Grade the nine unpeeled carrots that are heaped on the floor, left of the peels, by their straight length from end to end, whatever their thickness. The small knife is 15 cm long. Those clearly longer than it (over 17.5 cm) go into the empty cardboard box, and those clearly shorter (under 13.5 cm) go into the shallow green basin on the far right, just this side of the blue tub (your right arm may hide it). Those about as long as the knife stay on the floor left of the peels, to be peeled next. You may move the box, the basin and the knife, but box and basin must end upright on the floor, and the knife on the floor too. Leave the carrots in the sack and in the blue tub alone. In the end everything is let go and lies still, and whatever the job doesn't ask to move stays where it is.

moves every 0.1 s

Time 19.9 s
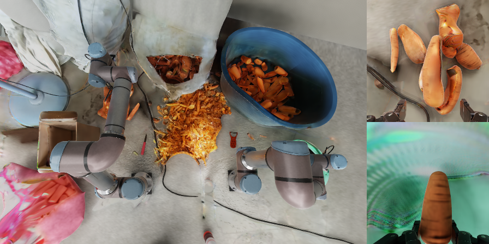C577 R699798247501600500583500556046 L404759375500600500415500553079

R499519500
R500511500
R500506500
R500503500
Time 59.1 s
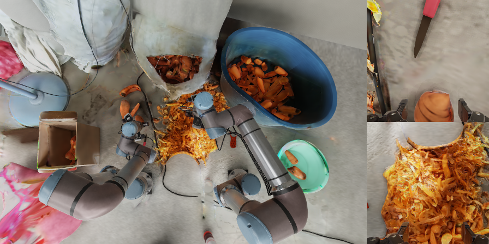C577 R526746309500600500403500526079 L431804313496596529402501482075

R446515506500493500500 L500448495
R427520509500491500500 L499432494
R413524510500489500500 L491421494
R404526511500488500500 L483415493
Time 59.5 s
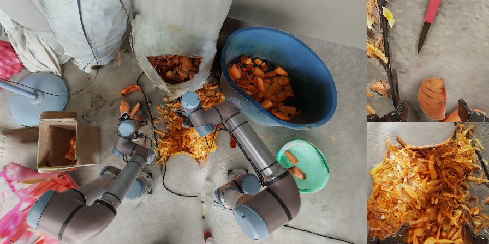C577 R511750311501600500402501519079 L430790312496596529402501482075

R399528511500487501500 L466414494
R396528510500486501500 L452414495
R395529510500486501500 L438417496
R394529510500486500500 L429419497
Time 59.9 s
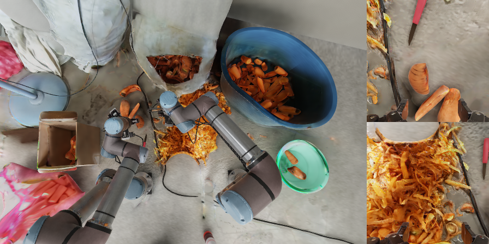C577 R486757314500600500400500508079 L420769311496596528402501482075

R394530510500486500500 L423421498
R394530510500486500500 L420423498
R394530510500486500500 L418424499
R394530510500486500500 L418424499
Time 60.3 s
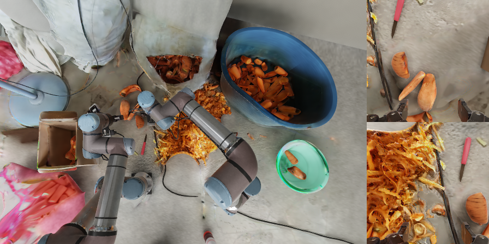C577 R461764317500600500400500497079 L401750311496596529402501482075

R399529510500487500500 L418426499
R405528509500487500500 L419427499
R421524507500489500500 L427435499
R435520506500491500500 L435442499
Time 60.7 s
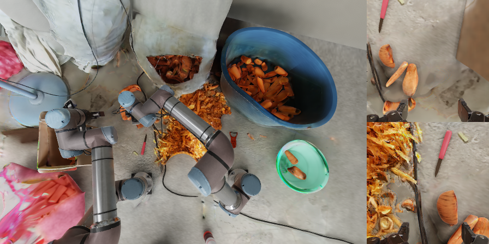C577 R438770320500600500401500486079 L382733311496596529402501482075

R456514503500494500500 L454459500
R472509502500496500500 L470474500
R485505501 L483486500
R492503500 L492494500
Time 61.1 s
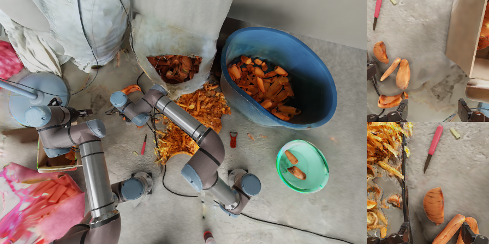C577 R430773321500600500402500482079 L373725311496596529402501482075

R496501500 L496498500
R498501500
hold
hold
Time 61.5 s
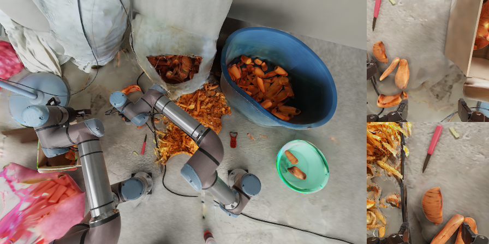C577 R429773321500600500402500482079 L372724311496596529402501482075

hold
hold
hold
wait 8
R501515496
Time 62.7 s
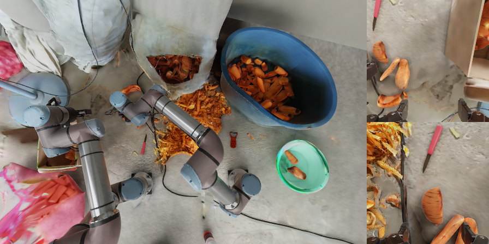C577 R429773320500600500402500481079 L373725311496596529402501482074

R502531491
R503547489
R503557487
R502557490
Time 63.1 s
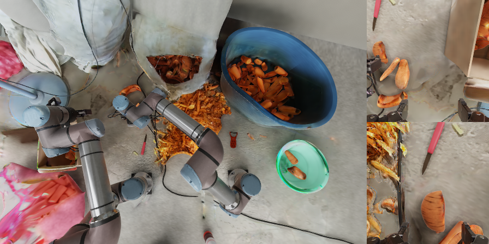C577 R430783318500600500402500482079 L373725311496596529402501482074

R502555492
R501549495
R501544496
R500537497
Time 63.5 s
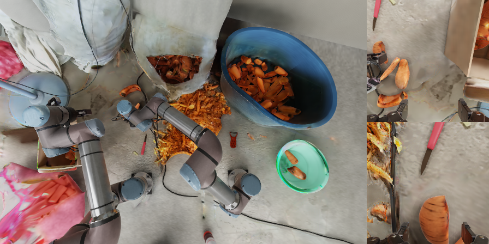C577 R430794317500600500402500482079 L373724311496596529402501482074

R500533498
R500531498
R500530499
R500529499
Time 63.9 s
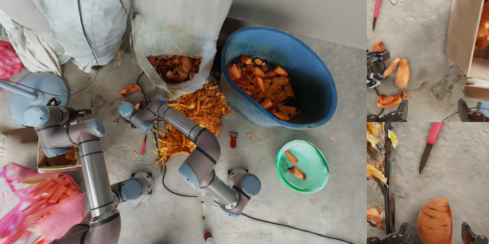C577 R430801317500600500402500482079 L373725311496596529402501482074

R500528499
R500522499
R500515499
R500509499499500500460
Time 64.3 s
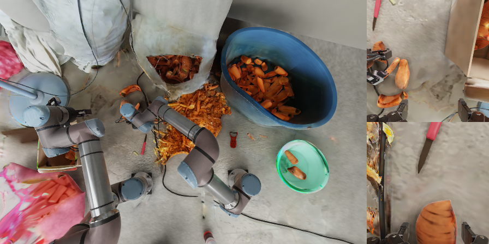C577 R430806317500600500402500482079 L373725311496596529402501482074

R500505499499500500460
R500503499499500500460
R500502499
R501501499500500499460
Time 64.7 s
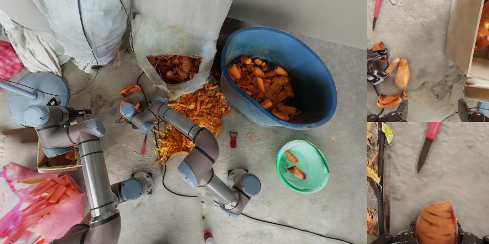C577 R430806317499600500402499482057 L373725311496596529402501482074

R501501499500500499460
R501486499500500499460
R501471500500500500460
R505452500
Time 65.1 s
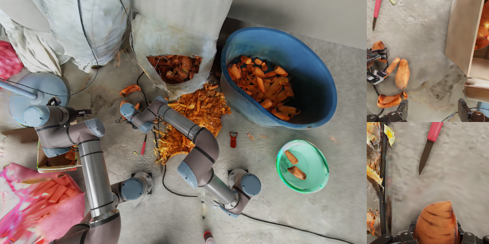C577 R431805317501600499402501482057 L373725311496596529402501482074

R508434500
R521420500
R533414500
R548412499
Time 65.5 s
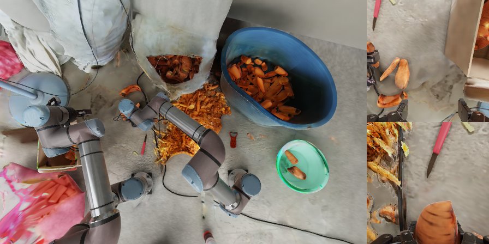C577 R435788317500600499402500482057 L373725311496596529402501482074

R561414498
R574423497
R583431497
R592443496
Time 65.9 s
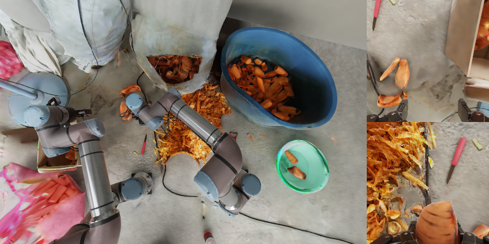C577 R451769316500600499402500482057 L373725311496596529402501482074

R598453496
R600460495
R601465495
R591470495
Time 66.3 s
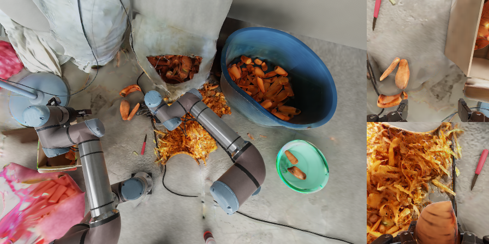C577 R475759315500600499402500482057 L373725311496596529402501482074

R582474496
R558482497
R538488498
R521493498
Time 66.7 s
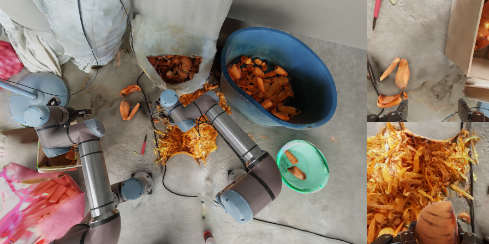C577 R491755315500600499402500482057 L373725311496596529402501482074

R510495499
R505496499
R502497500
hold
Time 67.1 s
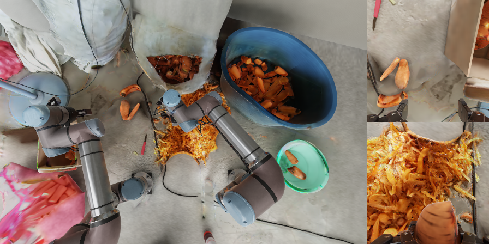C577 R493754314500600499402500482057 L373725311496596529402501482074

hold
hold
hold
hold
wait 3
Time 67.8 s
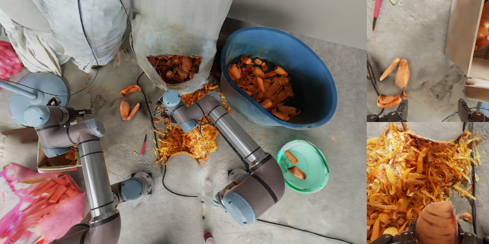C577 R493753314499600500402499482057 L373725311496596529402501482074

hold
hold
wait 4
R519494499500510500490
R537487498500520500490
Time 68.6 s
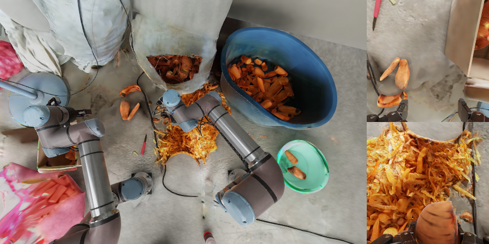C577 R493754315500600499401500484057 L373725311496596529402501482074

R564478495500534500490
R585469491500544500490
R599466487500550500490
R607464483500552499490
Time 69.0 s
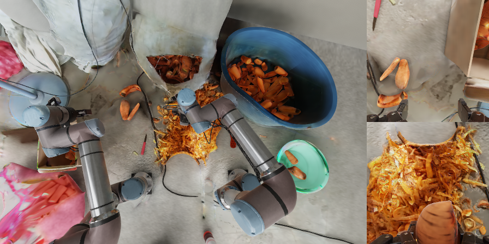C577 R512747313500600499401500516057 L373725311496596529402501482074

R610463479500550499490
R612463476500547500490
R612464472500544500490
R612464469500542500490
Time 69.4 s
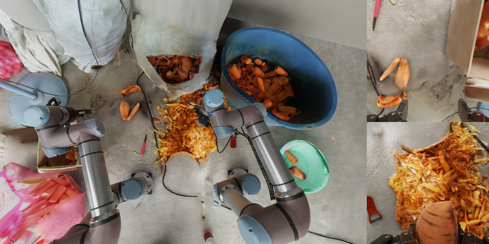C577 R539738308500600499416500554057 L373725311496596529402501482074

R611465466500540500490
R610465464500539500490
R610466463500538500490
R609466462500538500490
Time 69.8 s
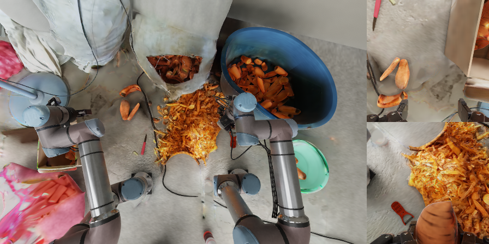C577 R566730301500600499438500578057 L373725311496596529402501482074

R609466462500538500490
R609466461500538500490
R609468461500538500490
R609469460500538499490
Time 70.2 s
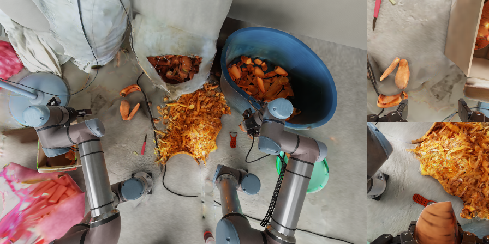C577 R593722292499600499466501594057 L373725311496596529402501482074

R609473459500538499490
R610477458500538499490
R610483457500540499490
R611488456500541500490
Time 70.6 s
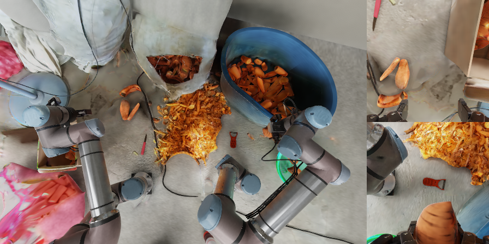C577 R619717283500600499497501600057 L373725311496596529402501482074

R611494455500543500490
R611500454500545500490
R611507453500546500490
R611513452500547500490
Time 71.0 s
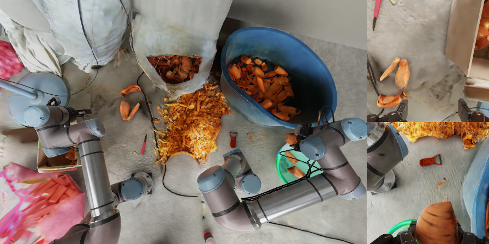C577 R646716272499600499534501594057 L373725311496596529402501482074

R610518452500547500490
R609521451500547500490
R609525452500547500490
R608528452500547499490
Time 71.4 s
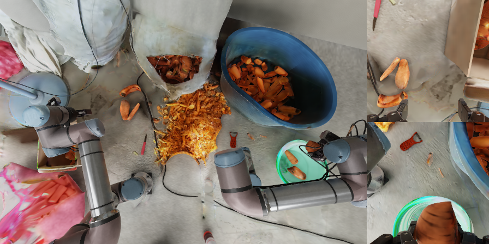C577 R673721261499600500567501574057 L373725311496596529402501482074

R603538454500548499490
R598548456500549499490
R584563462500537500490
R571575468500526500490
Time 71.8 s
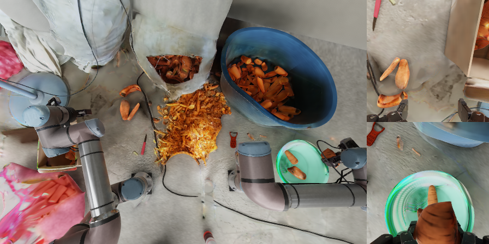C577 R697732251500600500590500544057 L373725311496596529402501482074

R553586476500514500490
R539593482500507500490
R527598487500503500490
R520602490
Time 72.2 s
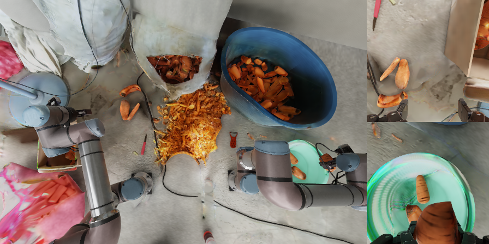C577 R708753246500600500593500536057 L373725311496596529402501482074

R516603492
R513604493
R511598494
R509592494
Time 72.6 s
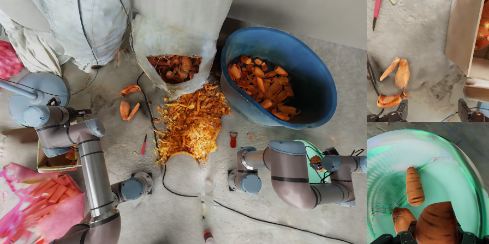C577 R712778244500600500594500535057 L373725311496596529402501482074

R506576496
R504563497
R502550498
R500542499
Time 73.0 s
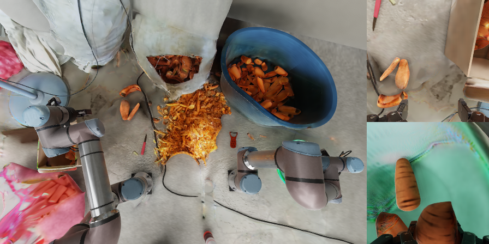C577 R713794243500600500594500535057 L373725311496596529402501482074

R500529499
R499519499
R499511499
R499505500
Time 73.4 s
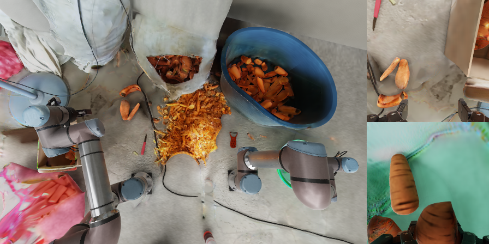C577 R713799243500600500594500535057 L373725311496596529402501482074

R499503500
hold
R499501500500500500514
R499500500500500500514
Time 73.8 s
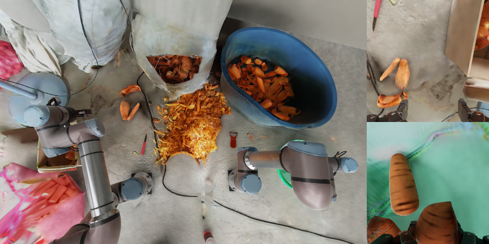C577 R713800243500600500594500535057 L373725311496596529402501482074

R500484500500500500514
R500469500500500500514
R497448501500500500512
R495432503
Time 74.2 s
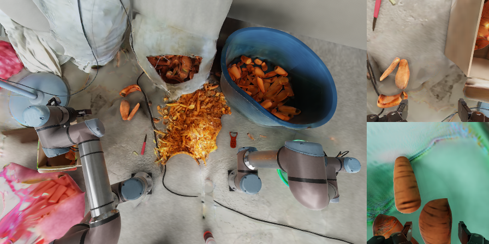C577 R713795243499600500594501535071 L373725311496596529402501482074

R487420506
R480412509
R476410511
R474411511
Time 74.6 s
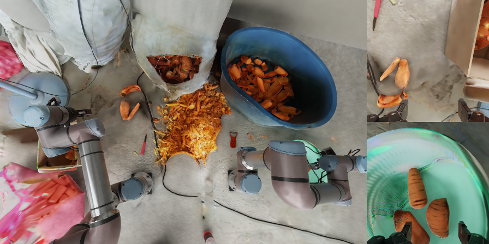C577 R709775245499600500594501535071 L373725311496596529402501482074

R476424510
R480436509
R486455506
R491471504
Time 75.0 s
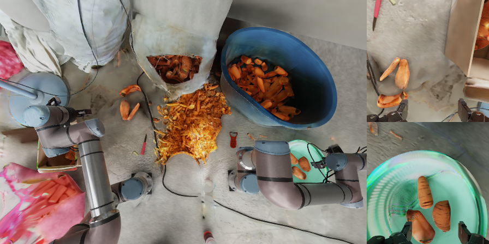C577 R704760247499600500594501535071 L373725311496596529402501482074

R495483502
R498490501
R499494501
R500496501
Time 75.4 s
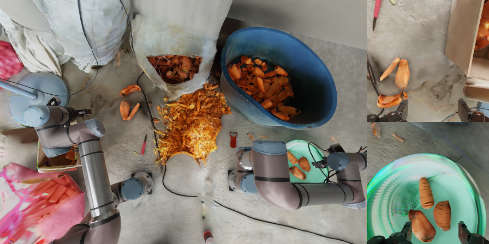C577 R703757247499600500594501535071 L373725311496596529402501482074

R500497501
R500498500
hold
hold
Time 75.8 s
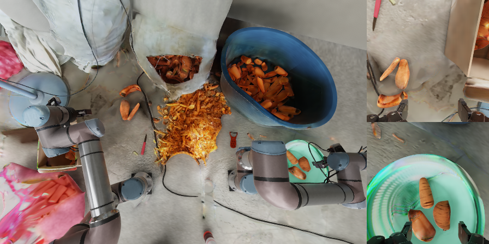C577 R703756248500600500594500535071 L373725311496596529402501482074

hold
hold
hold
hold
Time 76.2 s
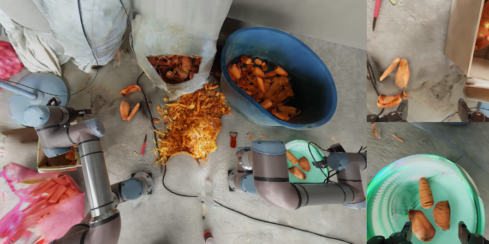C577 R703756248500600500594500535071 L373725311496596529402501482074

hold
hold
hold
hold
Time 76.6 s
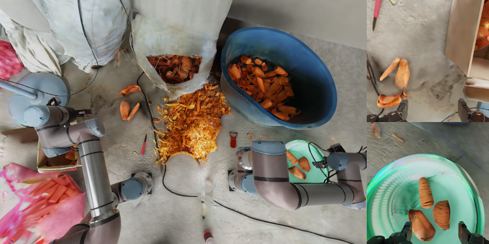C577 R703756247500600500594500535071 L373725311496596529402501482074

hold
hold
hold
hold
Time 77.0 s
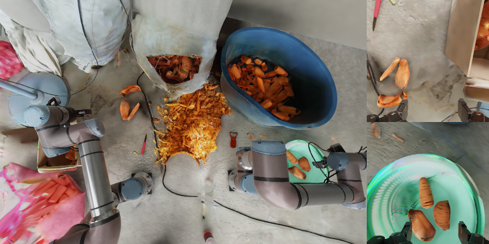C577 R703756247500600500594500535071 L373725311496596529402501482074

done
